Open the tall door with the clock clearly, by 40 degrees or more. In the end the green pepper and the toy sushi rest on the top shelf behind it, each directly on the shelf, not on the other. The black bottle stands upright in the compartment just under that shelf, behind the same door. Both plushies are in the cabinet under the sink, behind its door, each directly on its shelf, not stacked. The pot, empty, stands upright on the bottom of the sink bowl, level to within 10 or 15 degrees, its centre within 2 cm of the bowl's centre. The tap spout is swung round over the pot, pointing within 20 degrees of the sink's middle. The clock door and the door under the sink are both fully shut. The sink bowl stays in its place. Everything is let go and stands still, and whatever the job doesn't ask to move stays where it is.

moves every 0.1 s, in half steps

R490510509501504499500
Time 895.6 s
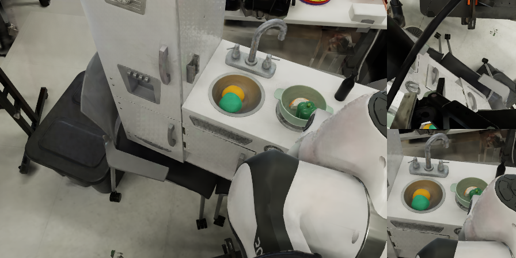C559 R530651304485598513406490468089e520552183

R478520517502508496500
R459536535505518493494
R443552547506524492494
R429576565509534489489
R424596577510540488494
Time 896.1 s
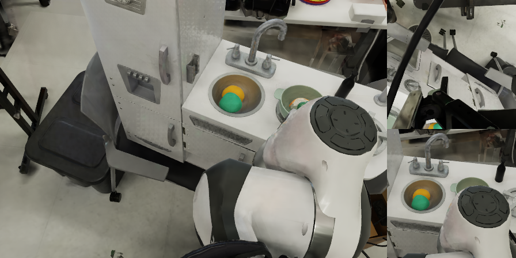C559 R522658311491598517402495479079e517550190

R441624586513546488488
R460646593516550488494
R493664593519550491489
R514672593520550492494
R530674589519548494488
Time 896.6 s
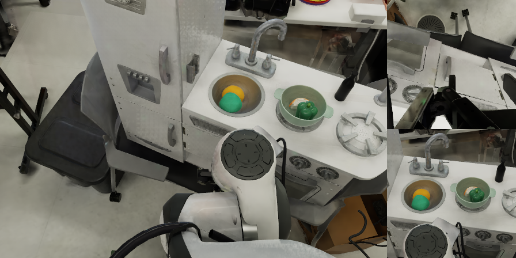C559 R516684326504596529400502509063e511551218

R525628566513536496493
R526626573514536498495
R526628585519538497494
R525644596522542494494
R525656605520542492489
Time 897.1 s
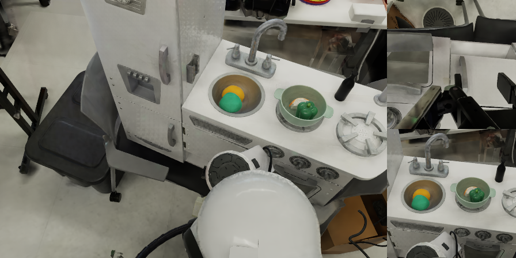C559 R521708337513593535406500534050e502563247

R526660614522538491495
R532642612517530492495
R538624607515522492500
R538596592512512495500
R532574582509508498500
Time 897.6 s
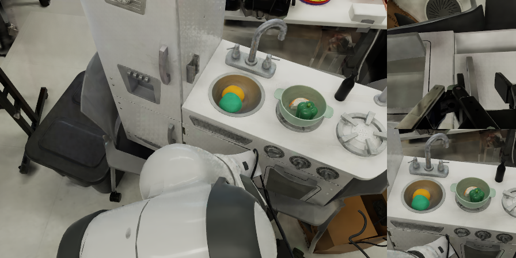C559 R525730351523589538412502548045e488587268

R522558566506504500500
R517546555506504503500
R515536538
R517530525
R512520516
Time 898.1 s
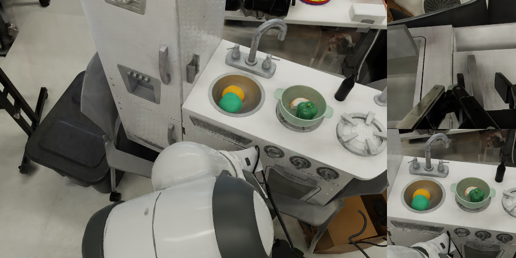C559 R529739359524589540413501549045e490597274

R506510513
R501504510
R498500510
R498500507503502503460
R500500506503502503460
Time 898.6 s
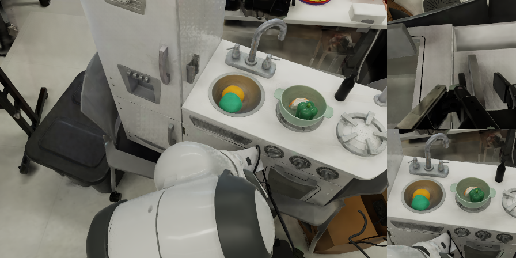C559 R529740360524589540413501550037e491599275

R500500503501502501460
R500500503501500501469
R501500501501500501479
R493500504500498500488
R493500504500498500488
R493500504500498500488
R493500504
R493500504
R493500504
R493500504
R493500504
R493500504
R493500504
R493500504
R493500504
R493500504
R493500504
R493500504
R483500491500504500490
R471500477500510500490
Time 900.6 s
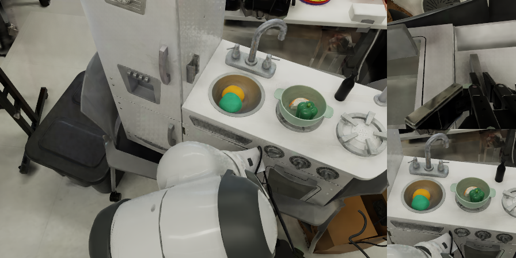C559 R530740359524589540414500551013e490599275

R451500455500520500490
R431500433500530500490
R406500418500536500490
R388500410499540499490
R374500415496540498490
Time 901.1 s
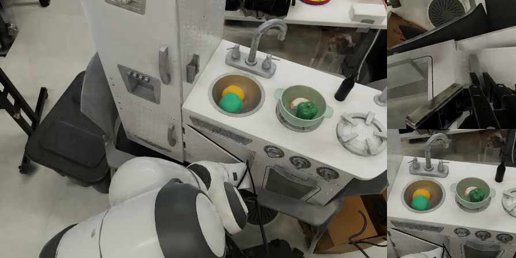C559 R521740349531588536426498568012e475598269

R363500421496540498490
R356498434494540500490
R351498446496538501490
R345498463497536500490
R343498476499536501490
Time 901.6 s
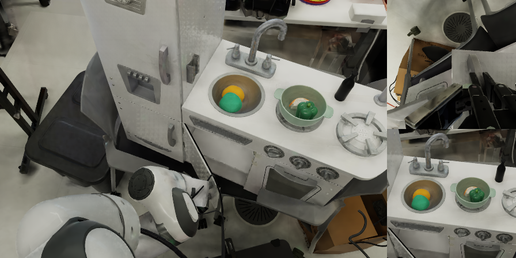C559 R500740338540588524449499586013e455597255

R345498493497536500490
R352498507499536499490
R364498523500536497490
R374498534500536494490
R389498542500532494490
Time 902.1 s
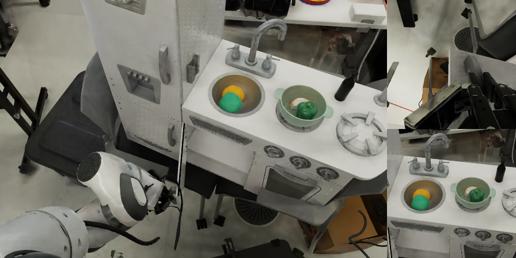C559 R475740337543589512474500597015e446601246

R400498545500528494490
R420500543500520494490
R436500539500514494490
R459500532500506494490
R476500524
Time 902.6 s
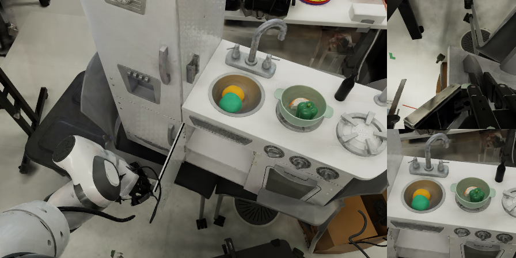C559 R463740341546589505488500599016e444607247

R488500519
R492500515
R495500515
R497500514
R497500514
R497500514
R498500507
R500500500
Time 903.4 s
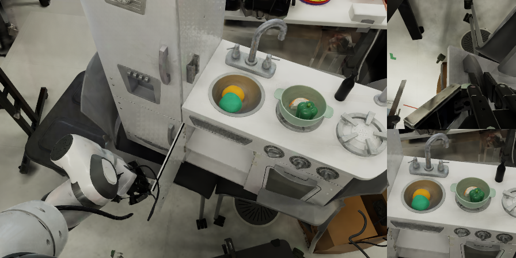C559 R462740342546589505489500599016e444608247

R500500500500496497529
R500500500500496497529
R500500500500496497528
R500498500500496497519
R497496500501496499510
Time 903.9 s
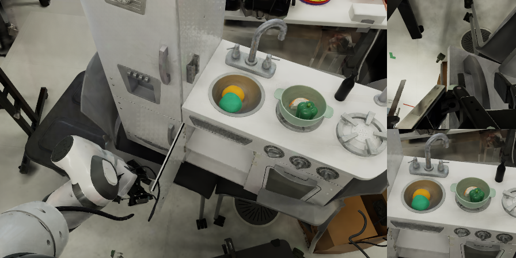C559 R463741342546588505488500599044e444608247

R497494500
R499492501
R503492500
R506494500
R507498496
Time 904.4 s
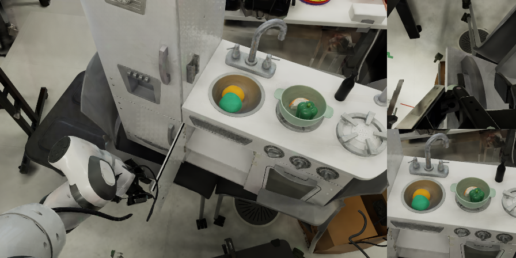C559 R462740342546588507487499599044e443609246

R506500495
R503500494
R486492499
R467482503
R446468506
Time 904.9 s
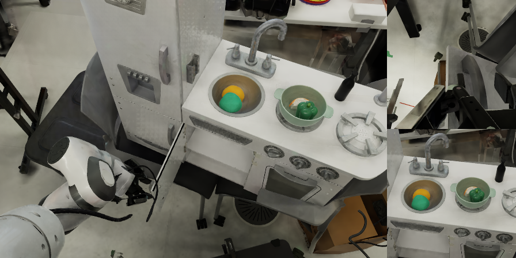C559 R461740342547588508486499599044e443608245

R427456507
R440420503496494501500
R458388498496486501500
R492350494496476501500
R518322487493466501500
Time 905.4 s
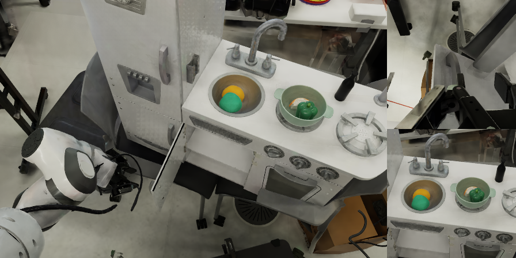C559 R452725347546588515475497597044e442601240

R550312484491456502500
R570314485490450504500
R601340495491444505500
R622366503491438505500
R637388513493436507500
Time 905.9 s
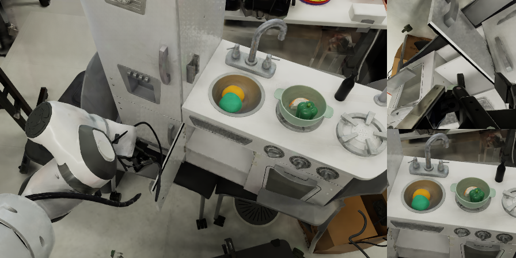C559 R469694352541587527445500584044e454578233

R642400519493434507500
R640412538493438507505
R638418553495442507505
R630436577498454507514
R621454598500462506510
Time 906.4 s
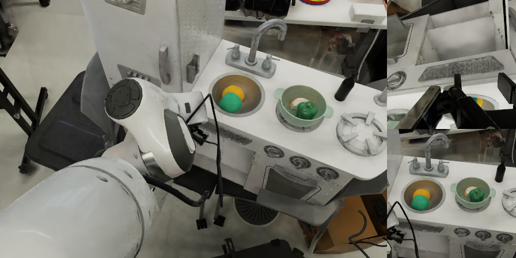C559 R498681361530588536420502561056e474566238

R601474608501474504517
R585488617503482503509
R564494609503490503513
R552502602503494500506
R537506585501496499508
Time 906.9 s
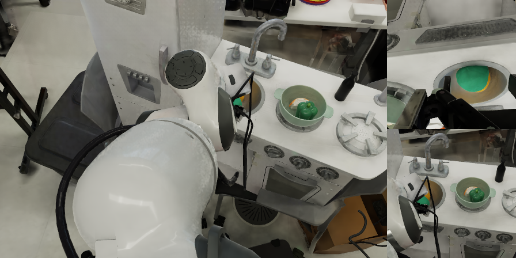C559 R515679377525589539415500553076e485568250

R528508572
R515504552
R507500537
R500496524
R498494518
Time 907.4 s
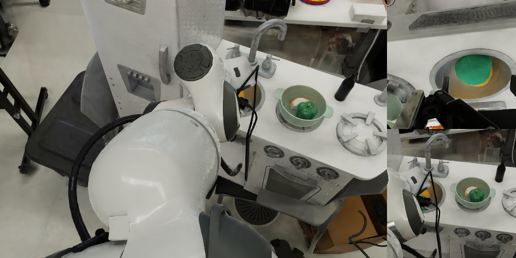C559 R518681382525588540415501552078e486572255

R498494515
R499494514
R501496513
R501498507
hold
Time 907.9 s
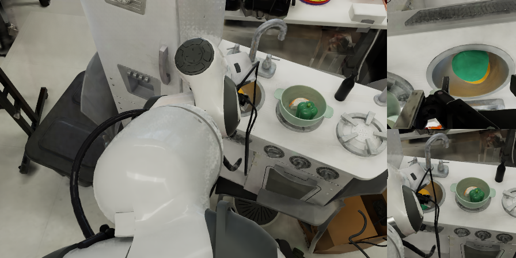C559 R518680384524588540415500552078e487572255

hold
hold
hold
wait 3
R505508509
R509518519
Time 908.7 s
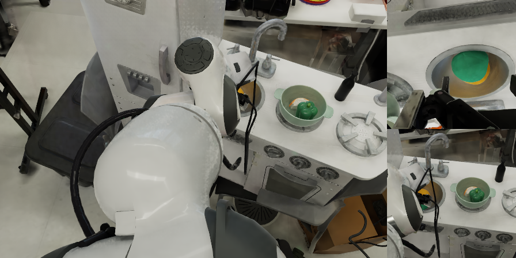C559 R518681385525588540415500552078e487573256

R516540532
R521558543
R520566546
R519566548
R515556543
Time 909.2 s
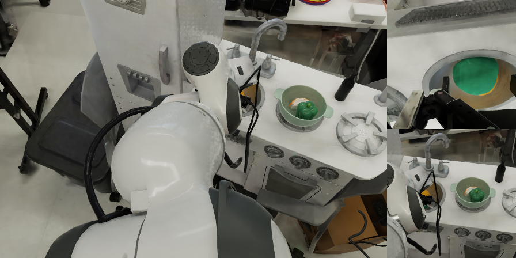C559 R521690389525589537415501553078e489580263

R511544539
R510534526506498500500
R509528516507498502500
R507518510507498502500
R502508509508498500500
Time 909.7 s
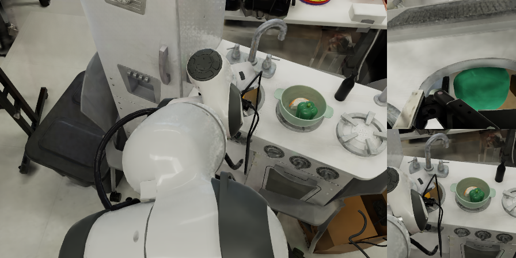C559 R523697391525589537415501553078e489585267

R500500508507498499500
R498498507506498500500
R498498507506498500460
R498498507506498500460
R498498504506498500460
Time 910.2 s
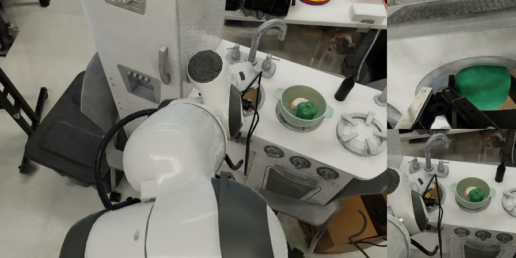C559 R523697392524589539415500552060e489585267

R500502500503498500460
R500502497500500500460
R502502496500500500460
R500500497500500500460
R500498497500500500460
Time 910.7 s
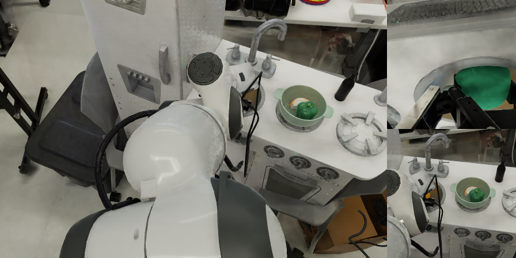C559 R523697392524588540415500552053e489585267

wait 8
R498480491
R495464488
R490432477
R486406464
R467398425499492499490
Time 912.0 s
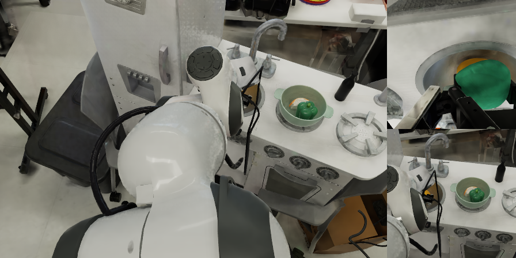C559 R522689392524587543414498551053e489580263

R447400389496486498490
R426440348496476498490
R411478322499468499490
R417548335501468499490
R432604357504472499490
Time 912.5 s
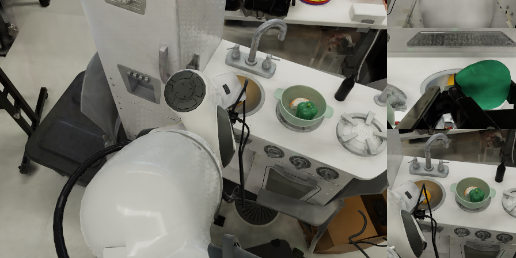C559 R508683370518587546407499538053e487566248

R462648413506480497490
R486674464506488495490
R501688504507492493490
R511700530509496495490
R512706549512498495490
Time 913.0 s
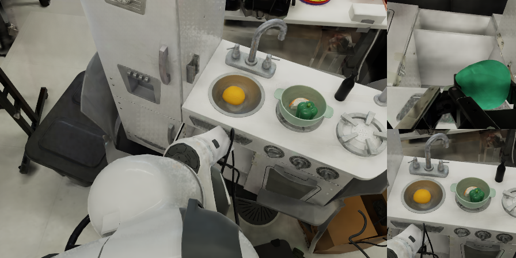C559 R504712359515585550404500529053e481578258

R508710563513500496490
R504690596520498492490
R499670623526496487490
R502634647532492484490
R505608660535490482490
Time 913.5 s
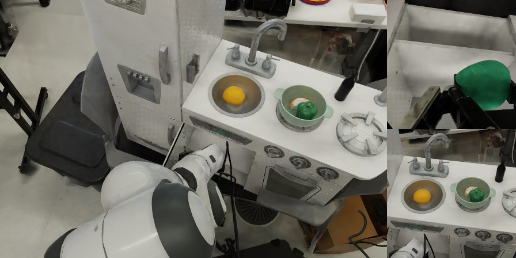C559 R506740372520578559404504527053e475610273

R507582650533490483490
R508568636530490486490
R505560609523490490490
R504556588517492495490
R506552560511494498490
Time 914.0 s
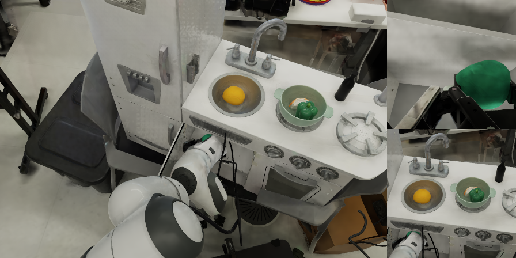C559 R510749390523568570403509523053e474634276

R512550540507498502490
R510540526
R503530519
R497522514
R494518511
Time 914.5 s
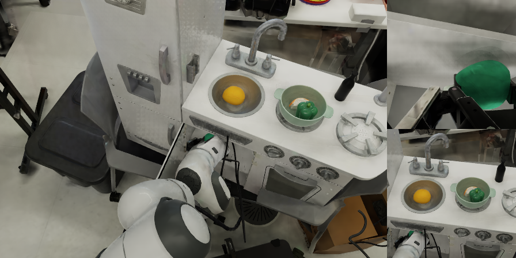C559 R512753393523566571403509522053e477641276

R494518508
R495518507
R497518506
R498514504
R500510503
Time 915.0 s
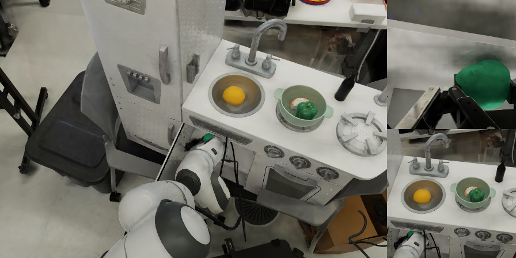C559 R511755394522566572403507523053e477643276

R501504501
hold
hold
hold
hold
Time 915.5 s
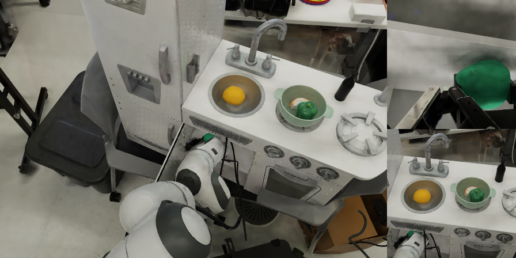C559 R511755395522566572403507523053e477644276

hold
hold
R499498499499500499519
R499498499500500500519
R499498499500500500519
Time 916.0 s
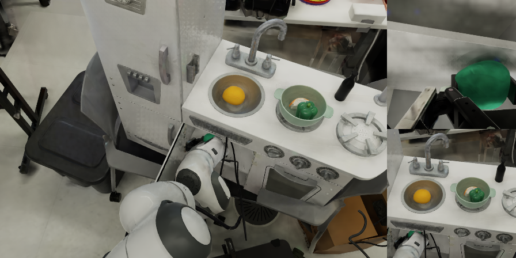C559 R511755395522566572403507523064e477644276

R499498499500500500512
hold
hold
hold
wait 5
R492484485
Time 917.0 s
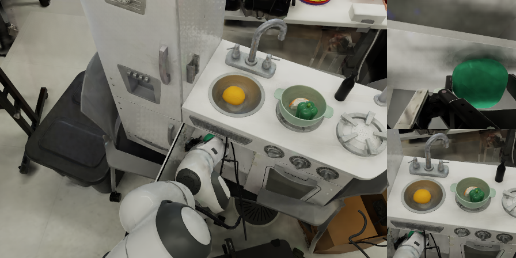C559 R511755395522566572403507523072e477643276

R487472474497500500500
R481456444491502502500
R474444415485502508500
R469440380478504515500
R469436353474508519500
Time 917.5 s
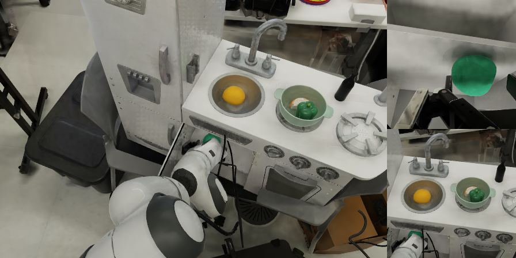C559 R508750385522571567403506525072e474630275

R469416339469510520500
R470396333468510521500
R479354365472508517500
R489320396475506514500
R500296429481504509500
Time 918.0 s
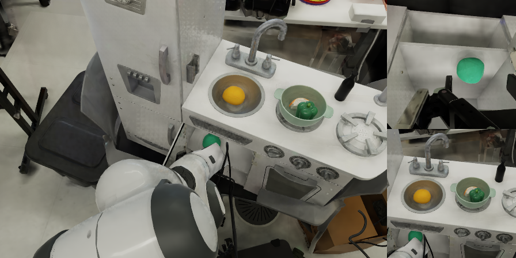C559 R504730365518582555405500531072e476597268

R504284448484504506500
R509282459486504505500
R509286465487504504500
R524308505483498505500
R540332544477492507500
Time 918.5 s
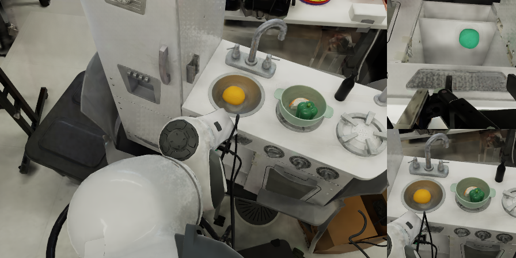C559 R505694361517587546406500533072e484569249

R565390601473484509500
R591434650471480507500
R598476673473480506505
R589508681474480507505
R567530669478482506505
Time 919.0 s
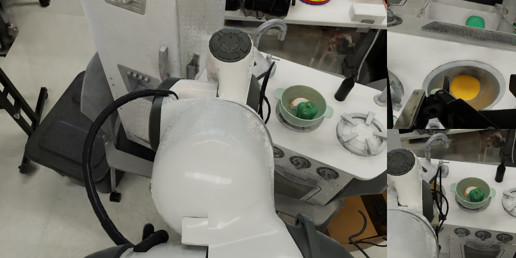C559 R519680379507595529403500523077e499568254

R551542657483484505500
R536540632487488504500
R527532610491490502500
R520522582497492503500
R514514560
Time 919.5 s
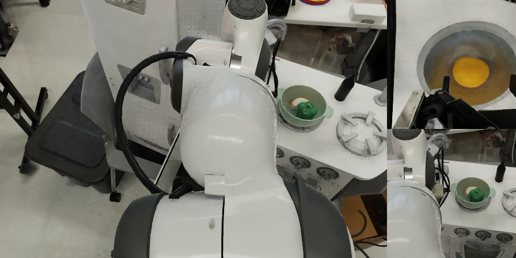C559 R524685395505598521401501516077e504583268

R511510544
R508506533
R509506527
R509504524
R508500520
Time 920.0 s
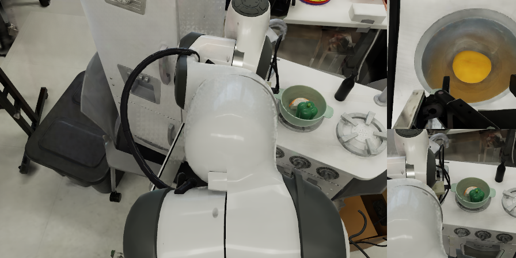C559 R525686398503598521401500515077e505587271

R504498513
R500496506
R497496500
R497496497
R499498496
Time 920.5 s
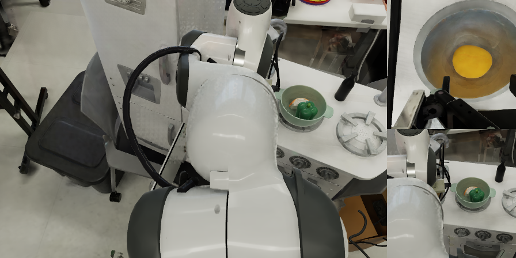C559 R525686400503597522401500515077e505588272

R499498496
R500498494
R500498494
R500498494
R500498494
R499498496
R499498496
R500498494
R499498496
R499498496
R499498496
R499498496
R499498496
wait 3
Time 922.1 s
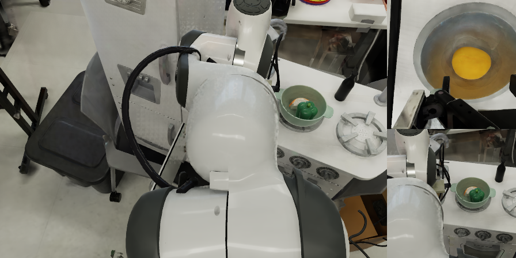C559 R525685399503598522401499515077e505588272

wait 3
R505514512
R506528519
R507550529
R510570537
R509580543
R509582549
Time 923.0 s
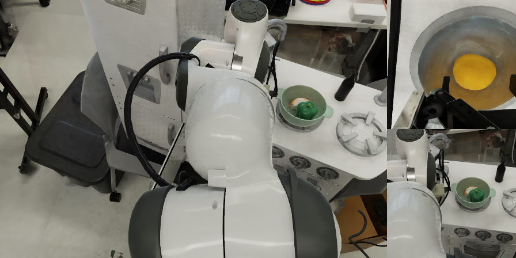C559 R525693399504598519401501515077e505592274

R509572549506502500500
R506560548507502502500
R504550537508502503500
R503542527508502503500
R503530524508502503500
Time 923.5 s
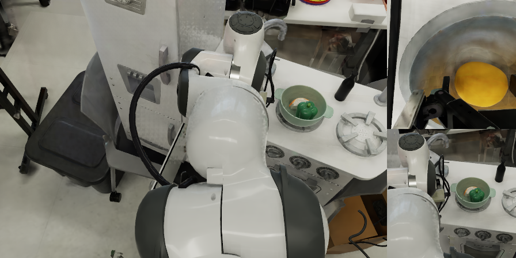C559 R526701401504598519401501515077e505598277

R502520523508502503500
R502514523507502505500
R500512521506502503500
R500512521506502503460
R500512521506502503460
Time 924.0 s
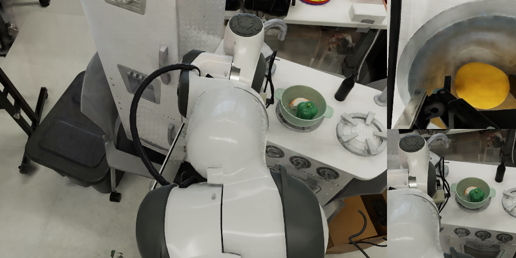C559 R526703401504598520401501515069e505599277

R502512520506502503460
R502510517504502502460
R501510513503500500460
R500508508501500499460
R500506506501500499460
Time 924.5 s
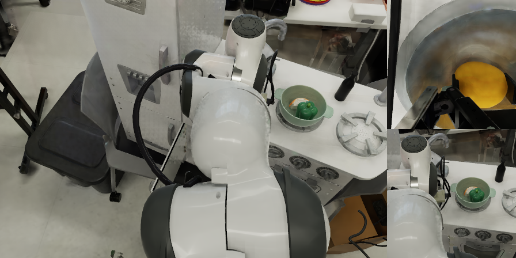C559 R527703403503598521401500516057e506600278

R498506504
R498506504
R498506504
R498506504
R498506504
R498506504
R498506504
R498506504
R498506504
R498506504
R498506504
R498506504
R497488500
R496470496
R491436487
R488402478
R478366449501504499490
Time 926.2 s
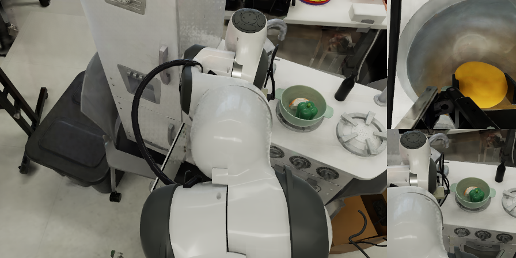C559 R526697405503597525401499516055e506597276

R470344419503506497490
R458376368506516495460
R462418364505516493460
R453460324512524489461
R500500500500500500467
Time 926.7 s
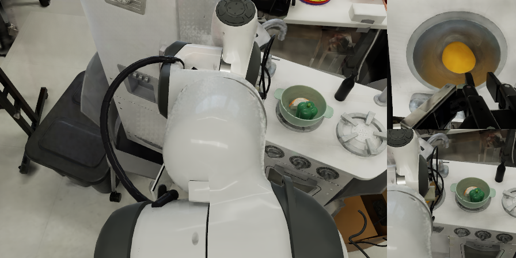C559 R519679395507595532403499524019e500579265

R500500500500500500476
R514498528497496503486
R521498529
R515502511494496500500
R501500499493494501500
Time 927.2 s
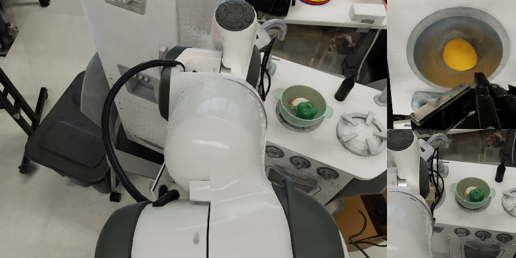C559 R521679398508594534403499525000e500580265

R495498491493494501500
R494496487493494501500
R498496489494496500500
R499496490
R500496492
